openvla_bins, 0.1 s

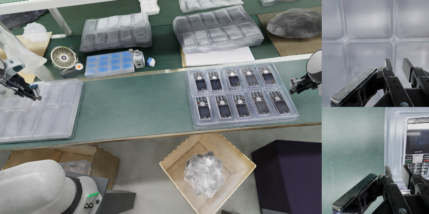R 577 -69 685, 8 39 92, -99 8 5, 24. L -619 -45 799, 9 48 87, -100 7 7, 25. Camera 705, -9 -47 -88

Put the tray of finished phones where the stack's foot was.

128 128 128 128 128 128 71 139 126 127 128 128 128 69
